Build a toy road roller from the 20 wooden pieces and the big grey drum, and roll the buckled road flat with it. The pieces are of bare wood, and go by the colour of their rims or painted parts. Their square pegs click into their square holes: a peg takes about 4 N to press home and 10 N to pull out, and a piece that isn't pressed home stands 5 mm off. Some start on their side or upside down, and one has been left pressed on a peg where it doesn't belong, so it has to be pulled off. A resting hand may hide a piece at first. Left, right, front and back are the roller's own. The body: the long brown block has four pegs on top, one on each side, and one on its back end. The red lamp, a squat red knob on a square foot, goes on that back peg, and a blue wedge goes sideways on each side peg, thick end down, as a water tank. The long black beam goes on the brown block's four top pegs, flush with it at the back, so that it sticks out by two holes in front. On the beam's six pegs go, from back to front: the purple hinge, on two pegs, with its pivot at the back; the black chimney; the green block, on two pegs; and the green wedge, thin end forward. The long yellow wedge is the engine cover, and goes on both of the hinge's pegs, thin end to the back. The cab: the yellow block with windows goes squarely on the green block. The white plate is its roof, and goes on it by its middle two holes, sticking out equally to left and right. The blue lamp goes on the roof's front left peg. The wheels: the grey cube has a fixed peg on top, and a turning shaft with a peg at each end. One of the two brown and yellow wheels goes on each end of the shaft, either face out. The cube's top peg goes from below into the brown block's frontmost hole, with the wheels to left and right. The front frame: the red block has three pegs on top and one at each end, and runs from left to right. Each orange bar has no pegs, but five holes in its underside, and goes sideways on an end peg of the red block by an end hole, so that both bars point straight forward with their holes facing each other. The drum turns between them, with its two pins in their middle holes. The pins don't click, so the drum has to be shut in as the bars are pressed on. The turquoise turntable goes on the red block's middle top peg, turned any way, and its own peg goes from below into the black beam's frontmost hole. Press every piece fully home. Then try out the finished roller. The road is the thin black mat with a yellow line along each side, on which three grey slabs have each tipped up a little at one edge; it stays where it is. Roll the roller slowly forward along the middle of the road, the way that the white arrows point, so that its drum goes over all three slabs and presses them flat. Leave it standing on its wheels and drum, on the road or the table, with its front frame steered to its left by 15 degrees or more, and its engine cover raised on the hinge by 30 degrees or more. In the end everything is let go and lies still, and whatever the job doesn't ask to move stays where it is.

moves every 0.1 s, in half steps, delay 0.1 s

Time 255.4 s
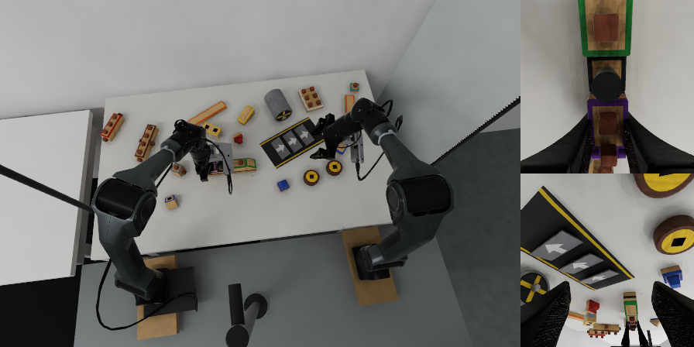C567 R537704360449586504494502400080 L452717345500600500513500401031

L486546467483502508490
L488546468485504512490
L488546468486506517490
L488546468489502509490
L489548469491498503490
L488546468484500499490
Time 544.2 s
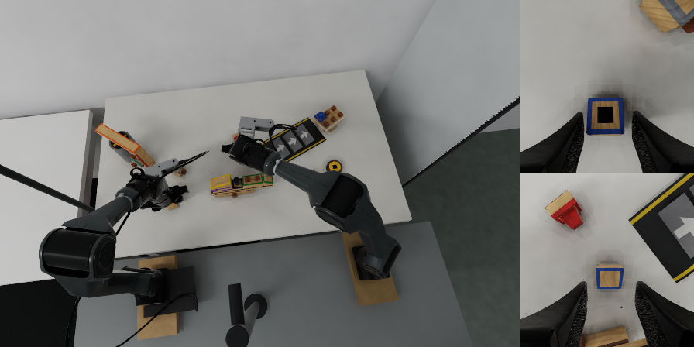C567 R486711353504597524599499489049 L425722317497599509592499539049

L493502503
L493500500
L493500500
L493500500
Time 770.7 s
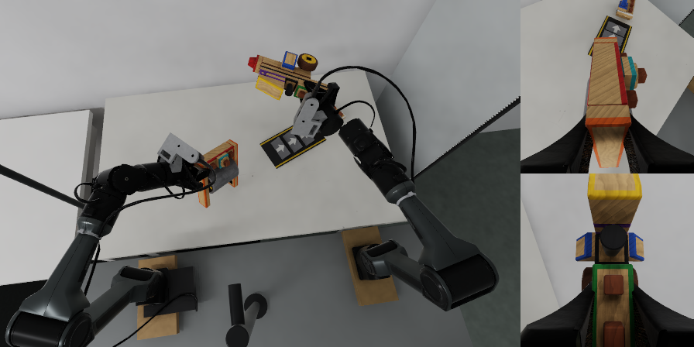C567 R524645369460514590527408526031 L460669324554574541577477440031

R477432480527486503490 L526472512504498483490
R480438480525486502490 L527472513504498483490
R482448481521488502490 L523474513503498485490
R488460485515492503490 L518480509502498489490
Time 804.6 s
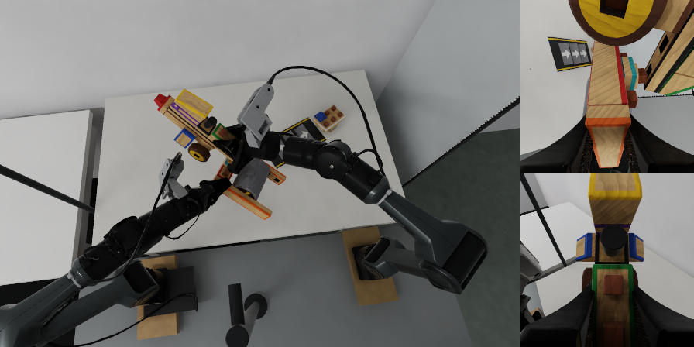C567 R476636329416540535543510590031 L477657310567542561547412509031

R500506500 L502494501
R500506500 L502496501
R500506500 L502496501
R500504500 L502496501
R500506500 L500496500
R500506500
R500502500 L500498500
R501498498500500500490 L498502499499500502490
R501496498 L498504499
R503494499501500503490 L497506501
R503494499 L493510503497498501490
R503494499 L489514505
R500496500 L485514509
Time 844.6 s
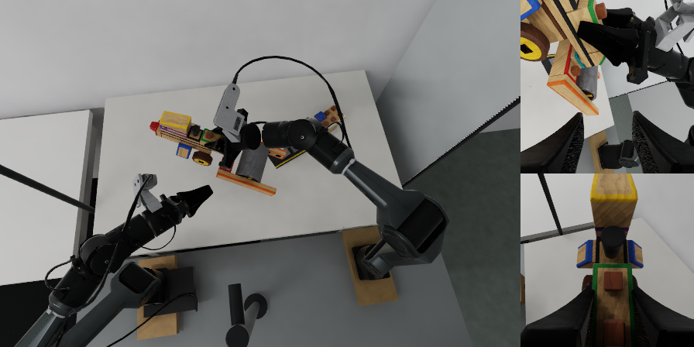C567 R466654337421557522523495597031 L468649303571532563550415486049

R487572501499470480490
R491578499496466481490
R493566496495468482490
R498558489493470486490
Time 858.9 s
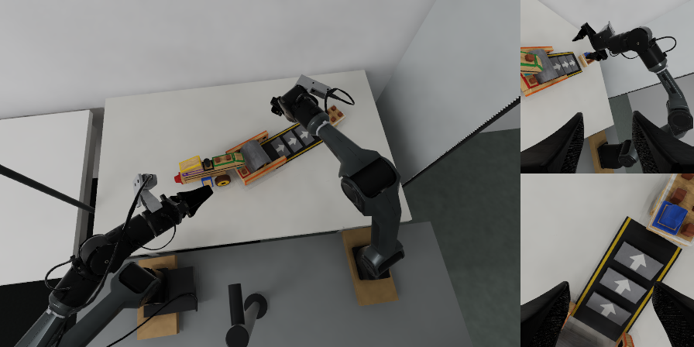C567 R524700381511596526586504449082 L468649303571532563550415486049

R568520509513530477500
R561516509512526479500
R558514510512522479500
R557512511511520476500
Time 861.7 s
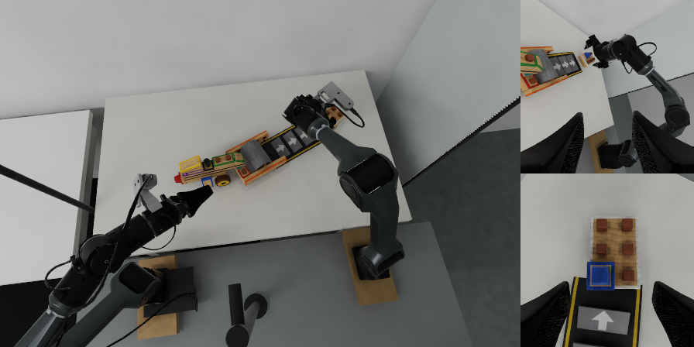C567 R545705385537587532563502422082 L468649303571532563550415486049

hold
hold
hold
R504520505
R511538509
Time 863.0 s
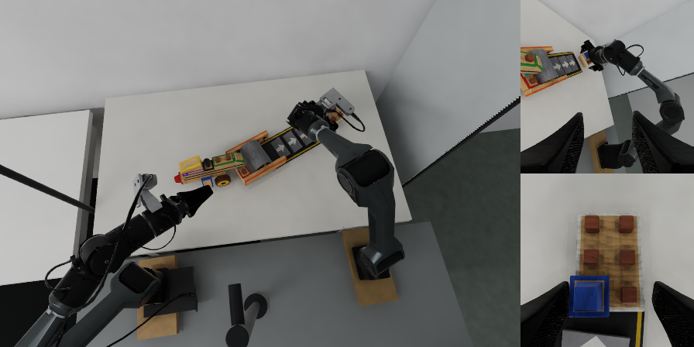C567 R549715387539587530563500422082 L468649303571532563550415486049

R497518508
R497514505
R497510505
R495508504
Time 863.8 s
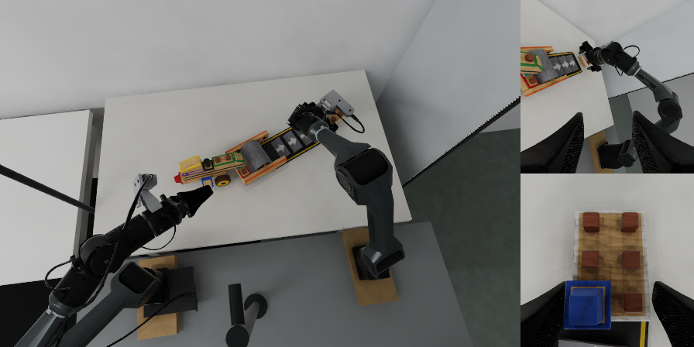C567 R550718388538587531563500422082 L468649303571532563550415486049

R496502502501502503460
R497502501501502503460
R497500501500500500460
R497500501500500500460
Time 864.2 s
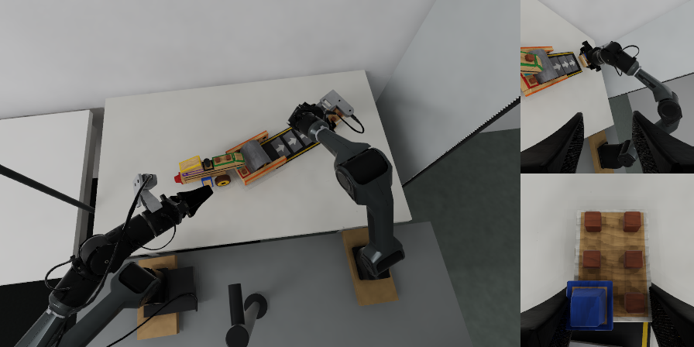C567 R550718388538587531563500422063 L468649303571532563550415486049

R497500501502500501460
R497500501502500501460
hold
hold
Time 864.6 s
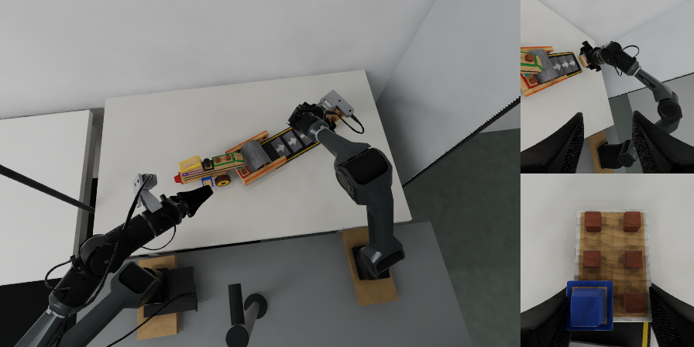C567 R550718388538587531562501422063 L468649303571532563550415486049

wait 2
R495470497499496497490
R492440497499492497490
R491438499501490498490
R476428496504480493490
R466426494507470490490
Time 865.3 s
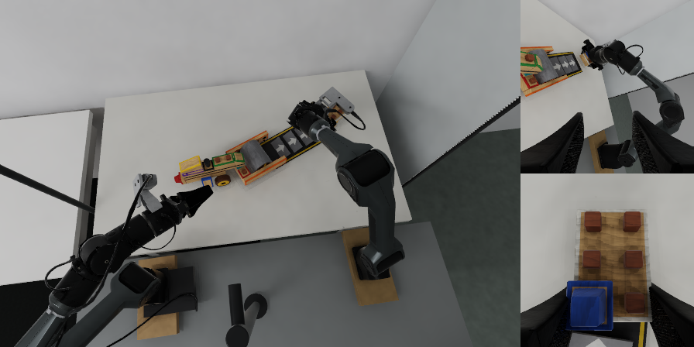C567 R549714388537587532566500425063 L468649303571532563550415486049

R456428490509460487490
R453430488509454482490
R452434490509452482490
R449436493511452483490
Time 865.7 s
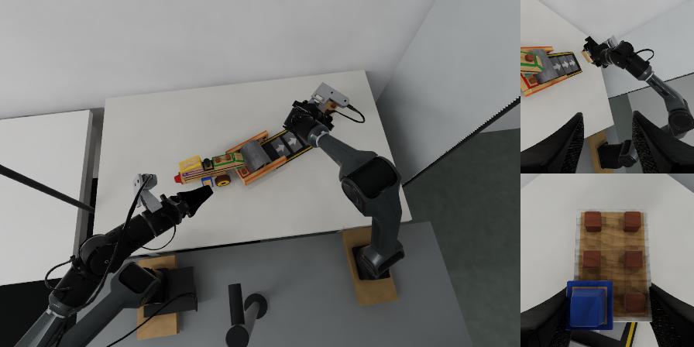C567 R542704385535583543581496441063 L468649303571532563550415486049

R446438491511452483490
R446440488514452483490
R445442485514452483490
R446444484514454483490
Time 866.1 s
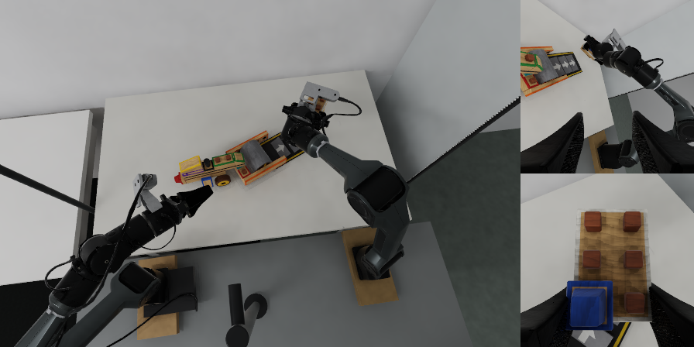C567 R535698383531579553591491460063 L468649303571532563550415486049

R444444483514454483490
R444446480514454483490
R443448477514452483490
R444450473514452483490
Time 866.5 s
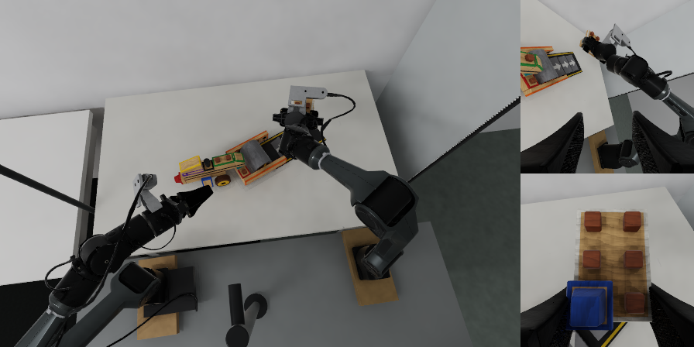C567 R526692379522573564597482486063 L468649303571532563550415486049

R445452471514454483490
R444454468515454484490
R444454465515454484490
R445456464515454484490
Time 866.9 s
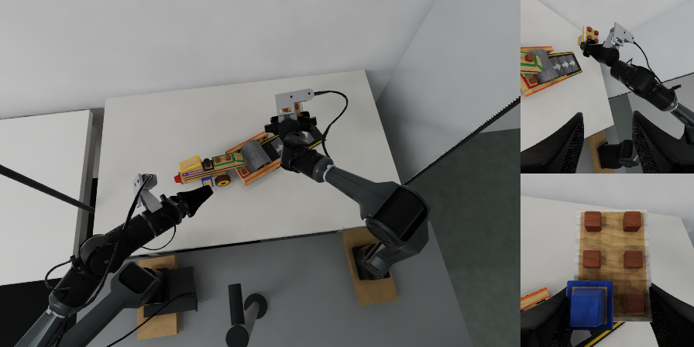C567 R520687374513569572596474507063 L468649303571532563550415486049

R447458460515456484490
R448462459515456484490
R449464454517456482490 L497508522488492497500
R450466453517456482490 L494516542476484493500
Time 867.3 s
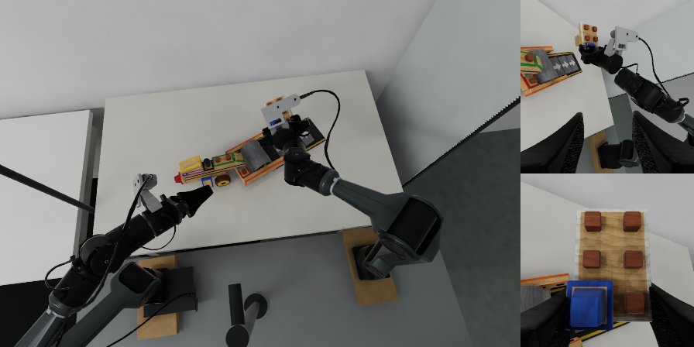C567 R511683366500562578588462530063 L468649303571532563550414487049

R451466451515456484490 L491522554466478490500
R454468450515458484490 L488526554463476487500
R456472447515458484490 L488524547466478487500
R460474445517458485490 L490520541468482486500
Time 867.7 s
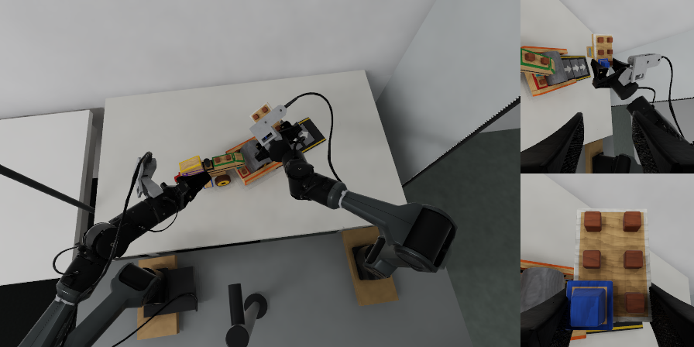C567 R506680359488558581576452545063 L465652312564538566546412506049

R461476443517458485490 L495518533473486487506
R462478441517458485490 L500518526474490488506
R465480441517460485490 L503518521474492488511
R466484439517460485490 L506518516474494488508
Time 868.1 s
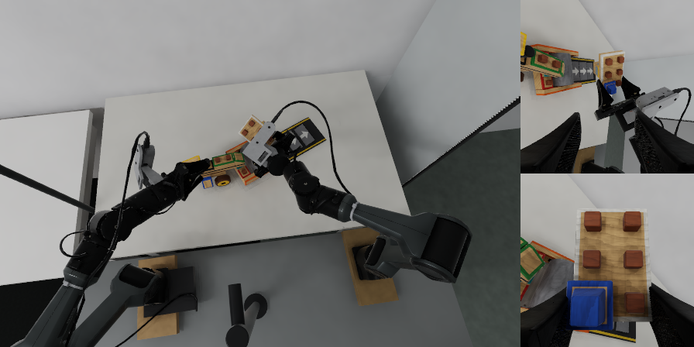C567 R500677349474553581558441557063 L464654318561544566540411522056

R470486440517462485490 L511518512474494488512
R471488438517462485490 L515518510474496488509
R476490439517462485490 L520516506474498485512
R479492438517464485490 L525520502474502488508
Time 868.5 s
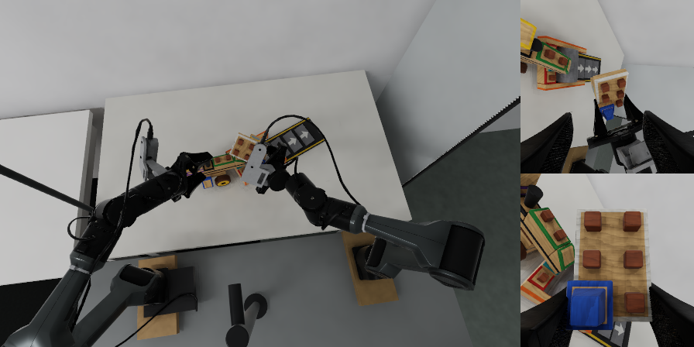C567 R496676337458548577534429562063 L465658322560550562533413537074

R484494458511476491490 L528520497474504488510
R490494482505490496490 L530518494473504487506
R494494498 L535518490473506487500
R497496505 L539518488473506487500
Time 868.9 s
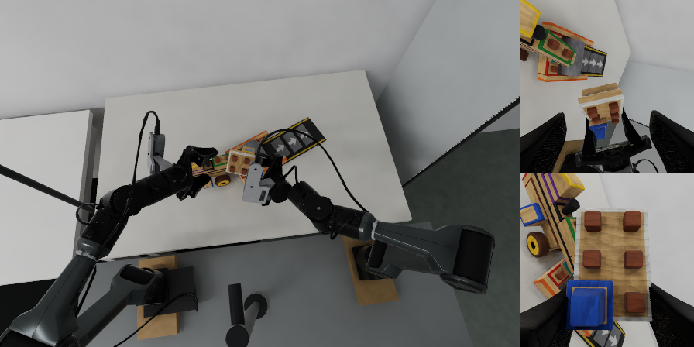C567 R494676331451546574522425562063 L468661324562553557528416547083

R497496505498504503490 L542518487473506487500
R497496505498504503490 L542518487473506487500
R497496505498504503490 L532512485479506488500
R497496505 L529510485484506492500
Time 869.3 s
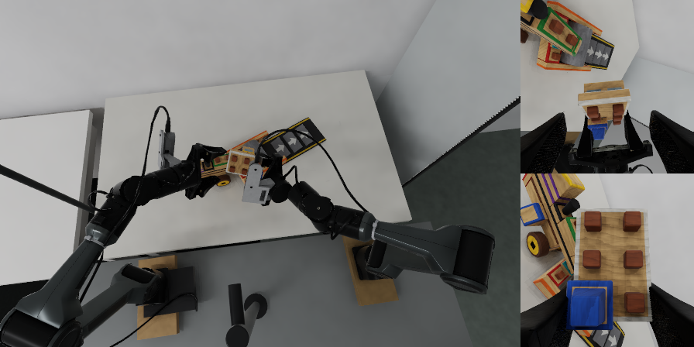C567 R494675331451546574522424562063 L472664326565556551524421556083

R498496503 L529508485488506492500
R499498504 L529508485490506493500
R502502504 L525508488492506494500
R502502504 L524506489493504496500
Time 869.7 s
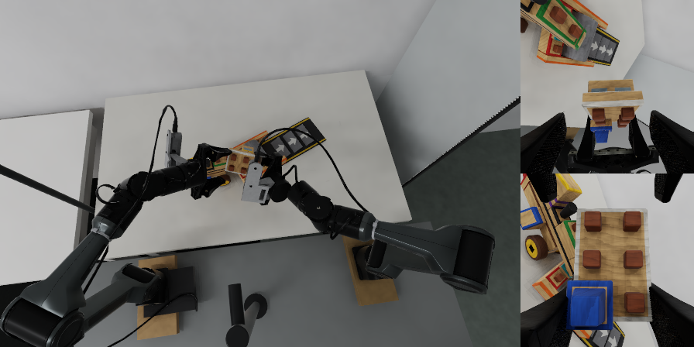C567 R493674331450545574524425562063 L475666326566558548523423560083

R501502503 L524504489493504496500
L524502489494504494500
L518500488494504494500
L513496484494504494500
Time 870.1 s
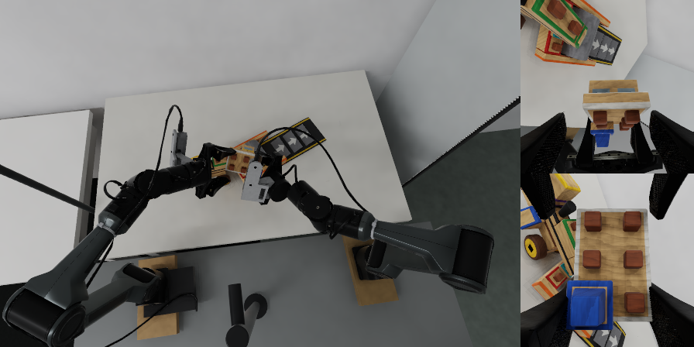C567 R494675332451546574524425562063 L478668327567558547523425562083

L511494483496506495500
L509494482498506496500
L509494482498506496500
L508494481497506498500
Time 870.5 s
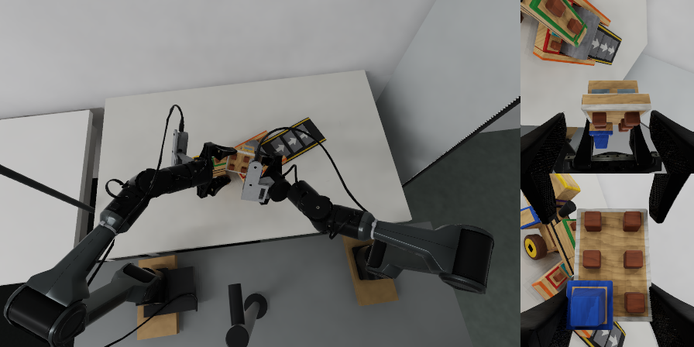C567 R494675332451546574524425562063 L478668327567558546522425562083

L507496483497506498500
L505496484
L505494489
L503494492
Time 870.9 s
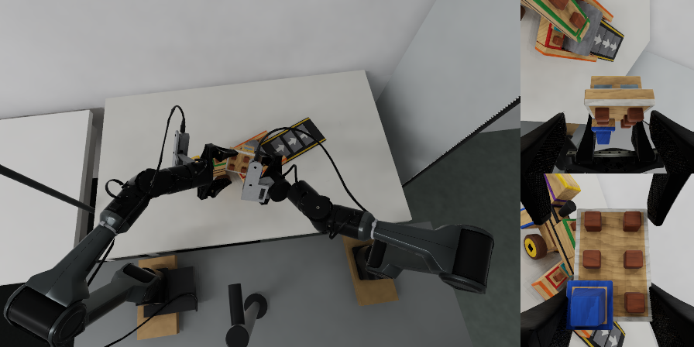C567 R494675332451546574524425562063 L479668326569558544523426563083

L501496496
hold
hold
hold
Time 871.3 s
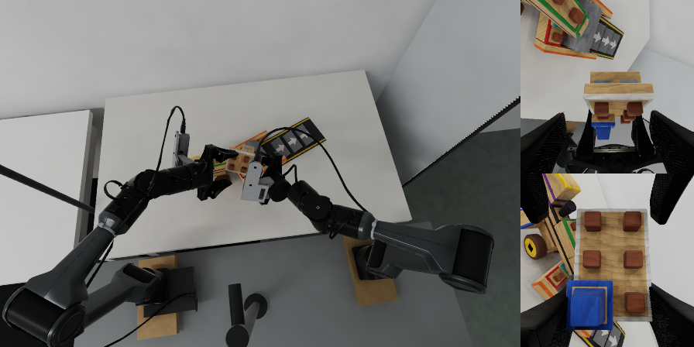C567 R494675332451546574524425562063 L479668325569558544523425562083

hold
L514506512502498501500
L526512519
L527514525502498504500
L523520527
L518520524
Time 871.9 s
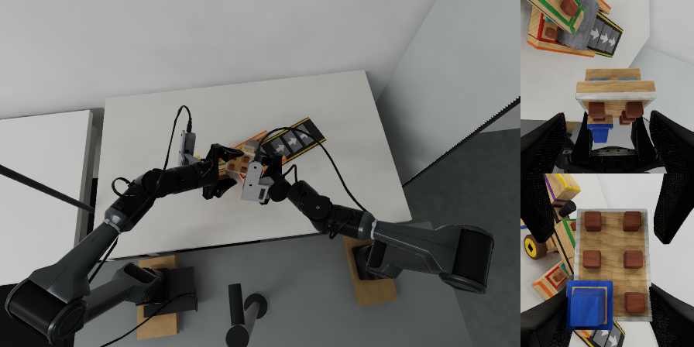C567 R494675332451546574524425562063 L483669326569557543523425562083

L515520522
L513516520
L510512518
L508510517
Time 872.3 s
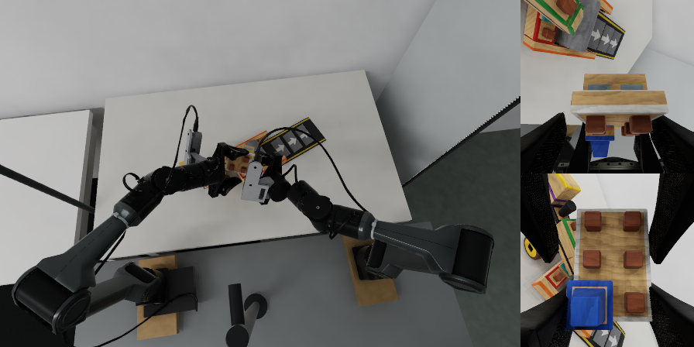C567 R494675332451546574524425562063 L485671328569558543524426563083

L509510515
L509510515
L507508514
L504506512
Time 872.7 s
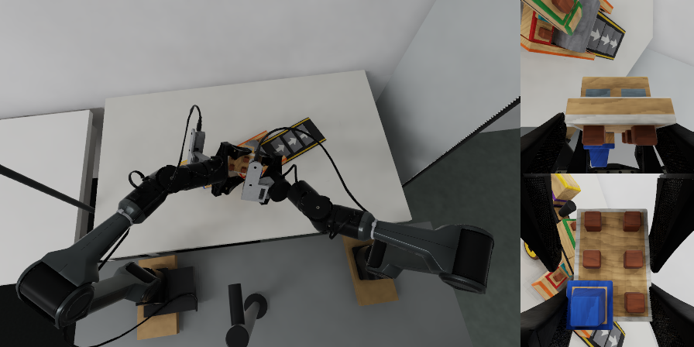C567 R494675332451546574524425562063 L487673329569558543523426563083

L501504510
L500502507
L500502507
L499502509
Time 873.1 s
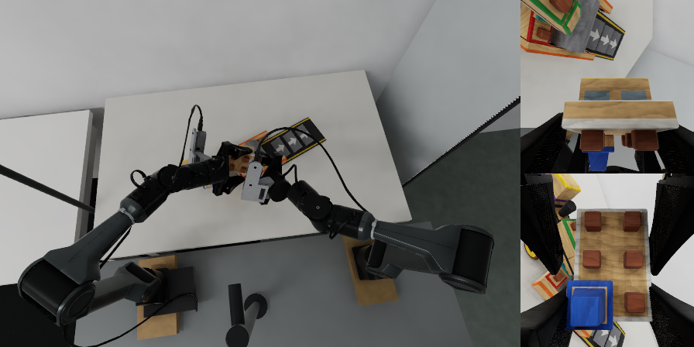C567 R494675332451546574524425562063 L487673330569558544523426563083

L500502507502500501460
L499502504502500501460
L499502502502500501460
L498506499499502502460
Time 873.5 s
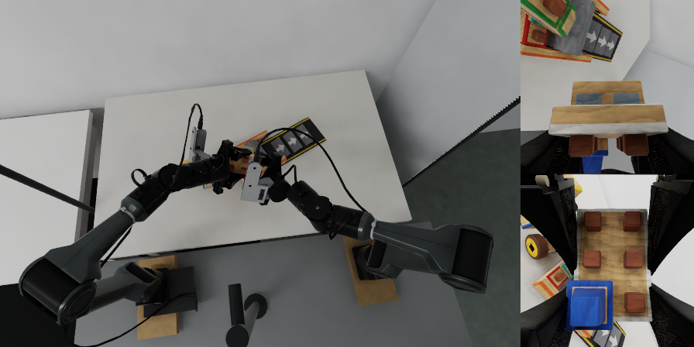C567 R493675331451546574524425562063 L487673331568558545523425562063

L498504499499500502460
L498504499499500502460
L498504499
L498504499
L498504499
L498504499
L498504499
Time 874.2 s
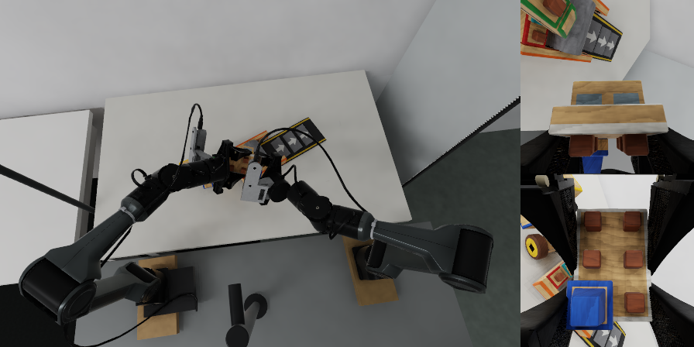C567 R493675331451546574524425562063 L487673331568558545523425562063

hold
hold
hold
R502500501500502500519
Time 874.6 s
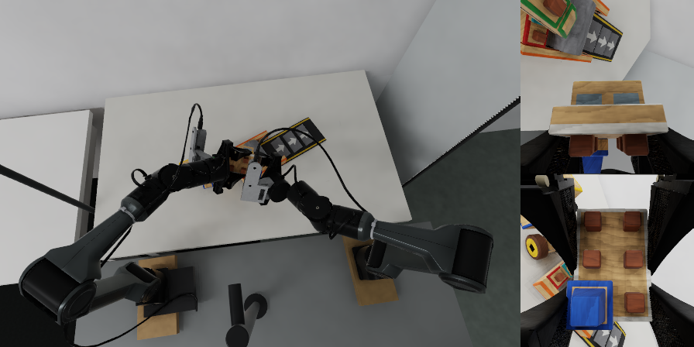C567 R493675331451546574524425562063 L487673331568558545523425562063

R502500501500502500519
R502500501500500500516
L502492501
L502490501
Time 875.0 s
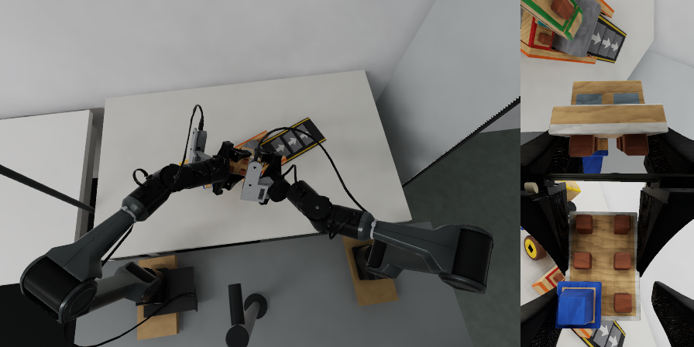C567 R493675332451546574524425562081 L487674331567559544525426563063

L502490501
L502490501
R513488480502500501500 L502492501
R525472459 L502492501
R537466443 L502492501
R545470439499500497500 L500494500
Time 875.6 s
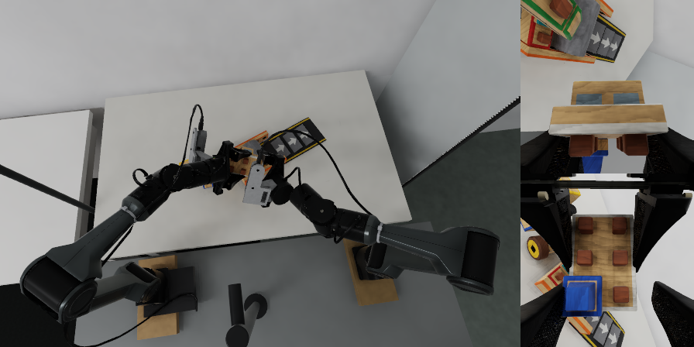C567 R496670327450544575526425561081 L487674331568559544524426563063

R533486457 L480480516503494499490
R517502478499500494500 L459464530506486499490
R502512489500496493500 L444448542506480499490
R495512489502494494500 L455454535506484499490
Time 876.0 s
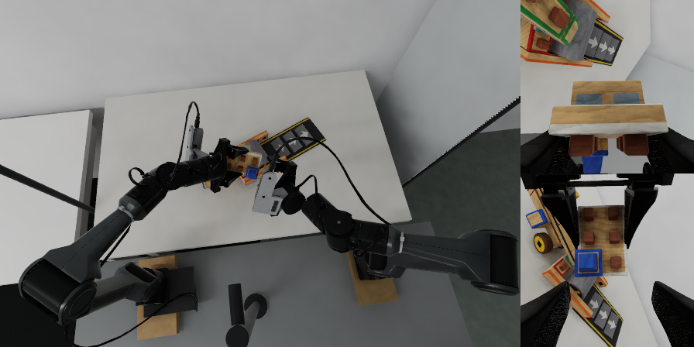C567 R501667323453545576528426561081 L483671334565558548521425563063

R495512497496500499500 L448472535506482499490
R498512506489508505500 L436490539506478499490
R503512514485516509500 L425496544507474500490
R507512522478524512500 L445498533506480499490
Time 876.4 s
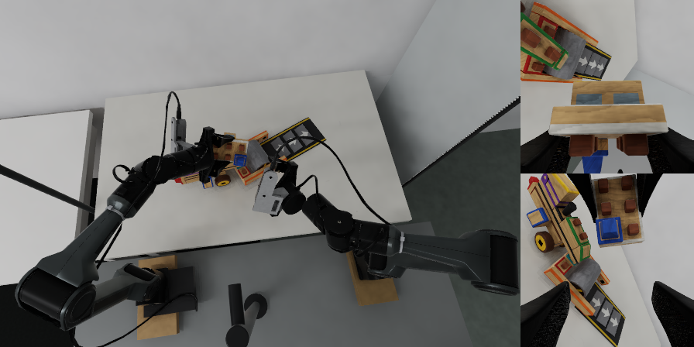C567 R502668323454547575530428563081 L475668339561557555515424563063

R508512527477530513500 L471496519506488499490
R507514529475532517500 L489494509504494498490
R507514529475534517500 L494494506
R508516527475532517500 L494494506
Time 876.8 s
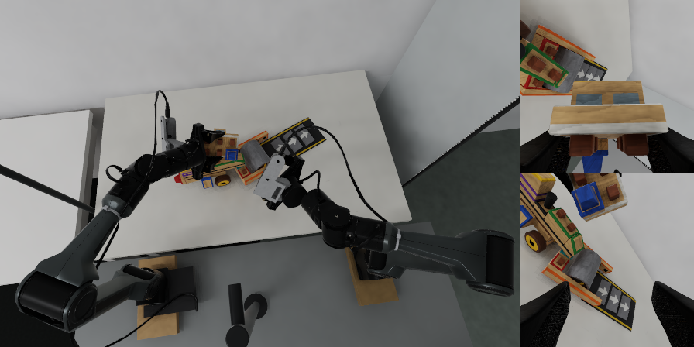C567 R505669328465554577550442564081 L471668342558557559511423563063

R508516524475532517500 L494496506
R508518524475532517500 L494496506
R507516522475532517500 L495498504
R507518522476532518500
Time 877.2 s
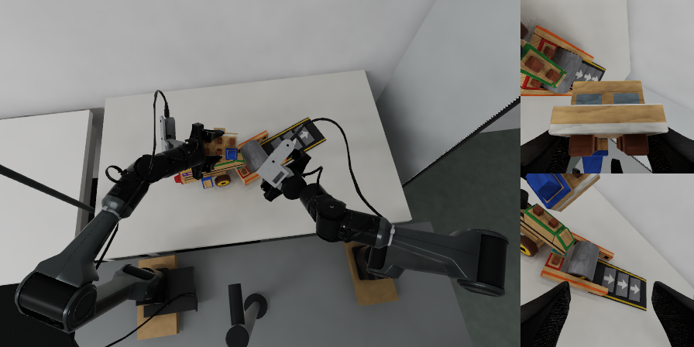C567 R509671332475562574568457559081 L470667342558556560510423562063

R507518519476532518500
R504518519476532518500
R504518519477532516500
R502520518479532517495
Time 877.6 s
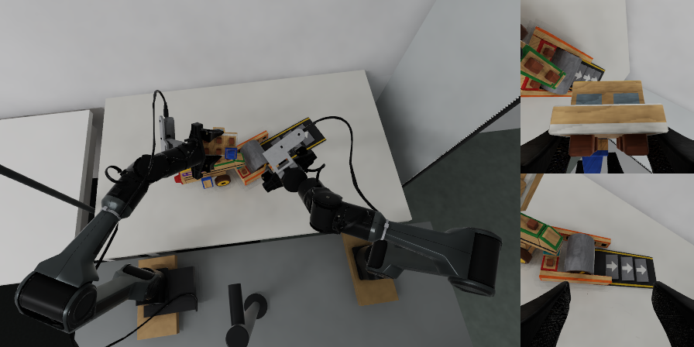C567 R512673334483569570582471549081 L470667343557556560510422562063

R501522517479532517495
R498522518479532517492
R498522518480532516494
R496520517480530516492
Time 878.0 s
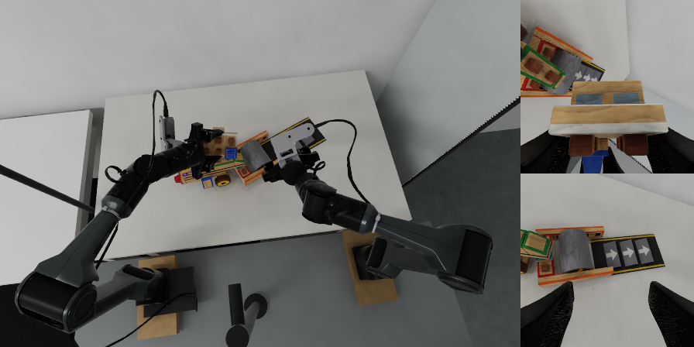C567 R514676336490577563593485533073 L470667343557556560510422562063

R493522517483528515494
R492520516484526513492
R491522518484526513495
R491522518484526513492
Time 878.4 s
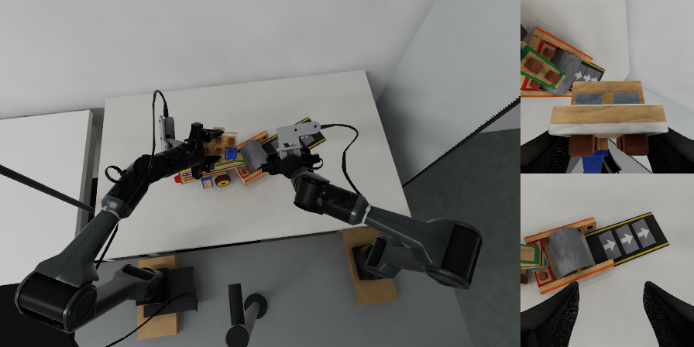C567 R515680338496584555599496513062 L470667343557556560510422562063

R491522518487524513494
R489522517487524513492
R488520518487524513494
R488522518487524513492
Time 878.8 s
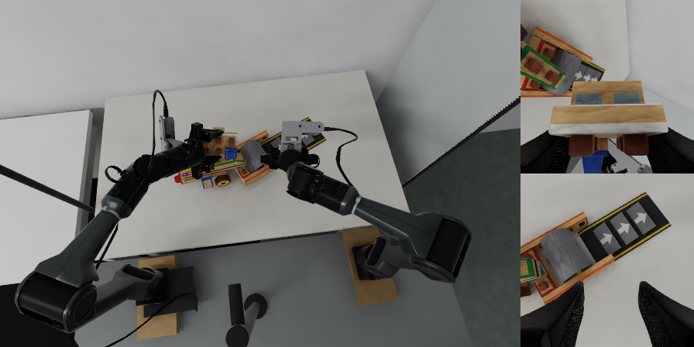C567 R515683340499588548600503498053 L470667343557556560510422562063

R488522518487524513494
R487524520487524513492
R487524520488524511495
R487524520488524511492
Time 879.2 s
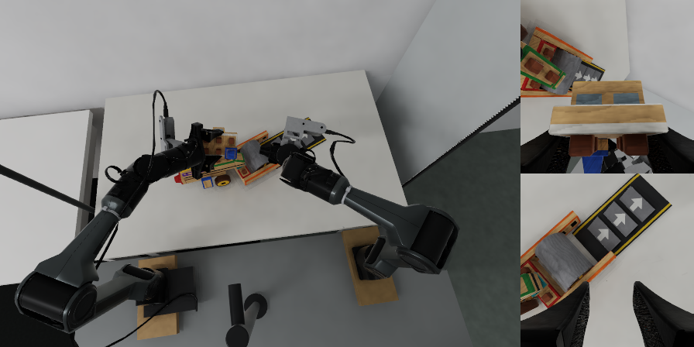C567 R514686342500592540598508480043 L470667343557556560510422562063

R487524520488524511494
R486524522487524513500
R486524522487524513500
R486526522487524513500
